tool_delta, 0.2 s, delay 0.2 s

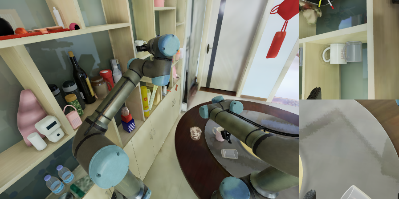R 521 756 576, 36 84 -41, -87 15 -46, 88. L -26 148 786, -30 17 94, -95 0 -31, 87. Camera 977, -5 55 84, 100 9 0

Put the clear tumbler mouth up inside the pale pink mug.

R483512567441503579499 L500500500500500500501
